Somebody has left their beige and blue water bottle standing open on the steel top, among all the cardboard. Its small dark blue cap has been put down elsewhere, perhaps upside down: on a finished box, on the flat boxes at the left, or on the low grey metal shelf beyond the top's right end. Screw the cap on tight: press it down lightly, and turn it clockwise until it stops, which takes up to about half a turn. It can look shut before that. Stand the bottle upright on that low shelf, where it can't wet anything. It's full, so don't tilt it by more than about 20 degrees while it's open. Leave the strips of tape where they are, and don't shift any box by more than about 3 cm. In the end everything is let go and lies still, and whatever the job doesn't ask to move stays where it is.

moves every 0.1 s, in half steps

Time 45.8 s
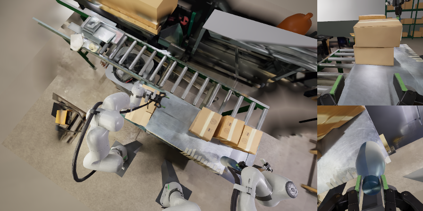C577 R649745192496600501555503417034e552642135 L521767319592500461461500408086e420679274

R591492483494498498490
R575494483493500497490
R580496480491500498490
R582500481493500499490
R590498477
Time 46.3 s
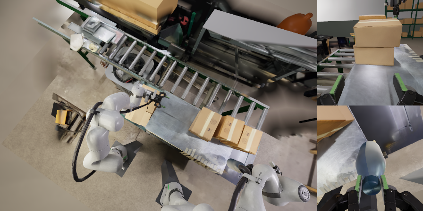C577 R663745187497600500555501417034e554646153 L521767319592500461461500408086e420679274

R575498483
R578498480
R581498483
R590498480
R575498486
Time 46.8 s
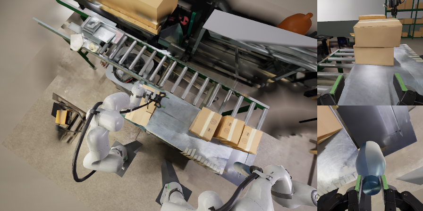C577 R675745181498600498555500417034e561652162 L521767319592500461461500408086e420679274

R577508485
R581516486
R589524482
R573520486
R567536487
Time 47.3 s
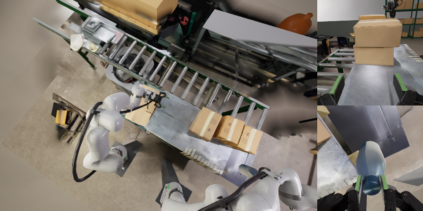C577 R689749175498600497555499417034e573661166 L521767319592500461461500408086e420679274

R563550492
R563564495
R552552496
R542560498
R536570503
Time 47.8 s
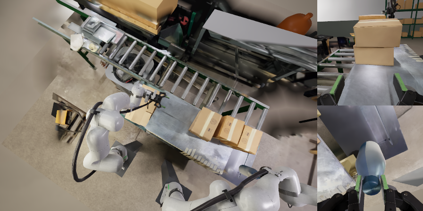C577 R696759172496600497555500417034e581668167 L521767319592500461461500408086e420679274

R533580506
R528564507
R525568504
R522574505
R518584507
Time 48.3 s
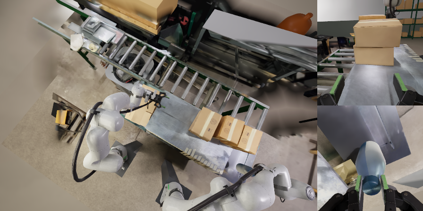C577 R698774172495600496556499417034e586675169 L521767319592500461461500408086e420679274

R515568504
R512572502
R512570502504502498490
R509570502
R509564502
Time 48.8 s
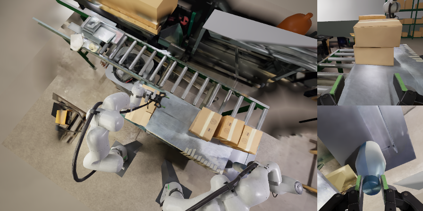C577 R698788173495600496556500417034e589680171 L521767319592500461461500408086e420679274

R512548502
R512538502504502495490
R512530504504502495490
R512526504505502497490
R512518504505502497490
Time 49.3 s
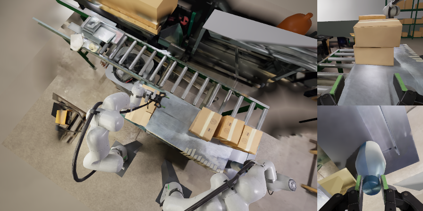C577 R698796172494600495556499417034e591684172 L521767319592500461461500408086e420679274

R513518503505502497490
R513516503505502497490
R513518503505502497490
R515516504504502495490
R515514504504502495490
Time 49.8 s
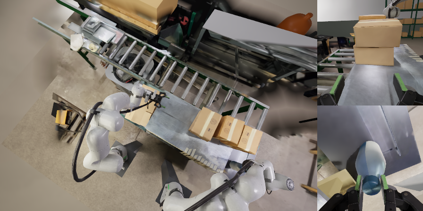C577 R698798172494600495556499417034e592685172 L521767319592500461461500408086e420679274

R515514504504502495490
R513510506505502497490
R515506504505504497490
R515504504505504497490
R515502504505502497490
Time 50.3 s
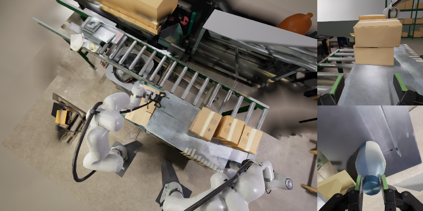C577 R698800172494600495556499417034e592686172 L521767319592500461461500408086e420679274

R515502504505502497490
R512502504505502497490
R510502503504502495490
R507500501
hold
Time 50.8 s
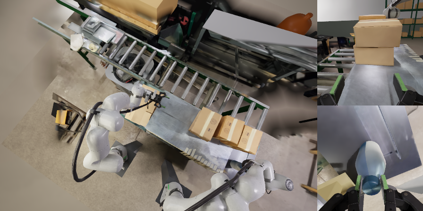C577 R700800173496600497556500417034e593686171 L521767319592500461461500408086e420679274

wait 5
R498504499
R498508499
R498510499
R498512499
R498512499
R498512499
R498512499
R498512499
R497512497
R497512497
R497512497
R496512499
R496512499
R496512499
R496512499
R496512499
R496512499
R496512499499500502540
R496512499499500502540
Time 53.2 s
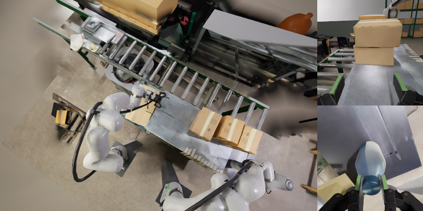C577 R700800173497600498556500417034e593686171 L521767319592500461461500408086e420679274

R496512499499500502540
R497508497499500502540
R498500499500500500535
R500494500500500500527
R500492500500500500519
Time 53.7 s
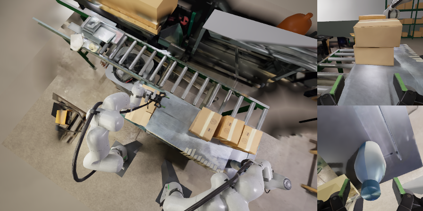C577 R700803173496600497556500417080e593687172 L521767319592500461461500408086e420679274

R499492502500500500510
R499492502
R499492502
R499492502
R499492502
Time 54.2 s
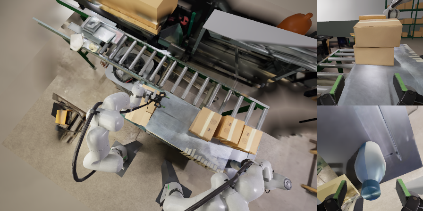C577 R700802173497600497556500417086e593687171 L521767319592500461461500408086e420679274

R497494500
R497496497
R497500497
R496500499
R496454499
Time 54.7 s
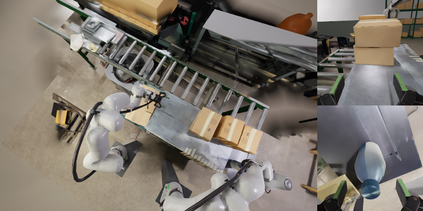C577 R700801173497600498556500417086e593686171 L521767319592500461461500408086e420679274

R496406499
R494362498
R492336501
R490378502
R489432501
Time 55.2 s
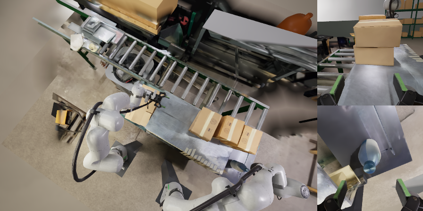C577 R701778173498600499557501418086e589677168 L521767319592500461461500408086e420679274

R488480498497506503500
R490508497495506503500
R491516495495504503500
R494512495493504502500
R497510497
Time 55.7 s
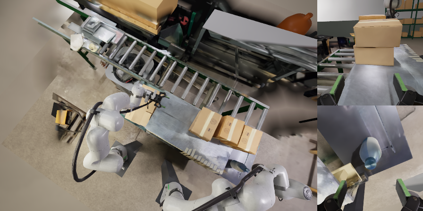C577 R700777173496600499556501417086e588675167 L521767319592500461461500408086e420679274

R499506502
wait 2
R504498498
R504498498
R506498499
R506498499
R506498499
R506498499
R504498498
R504500498
hold
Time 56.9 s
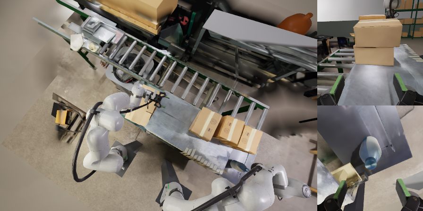C577 R700778173496600497555500417086e588675168 L521767319592500461461500408086e420679274

hold
hold
hold
hold
hold
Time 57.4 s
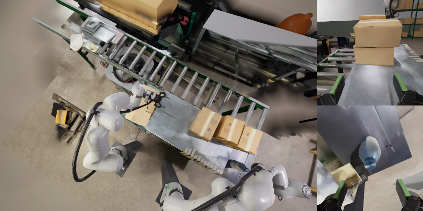C577 R700778173496600497555499417086e588675168 L521767319592500461461500408086e420679274

hold
hold
hold
hold
hold
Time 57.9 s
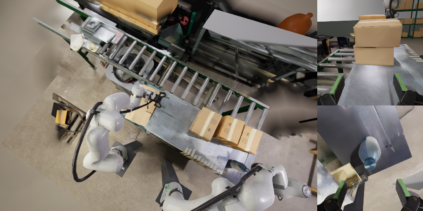C577 R700778173496600497555499417086e588676168 L521767319592500461461500408086e420679274

hold
hold
hold
hold
hold
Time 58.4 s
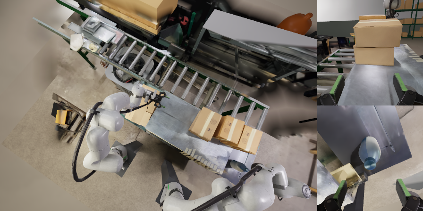C577 R700778173496600497555499417086e588676168 L521767319592500461461500408086e420679274

done
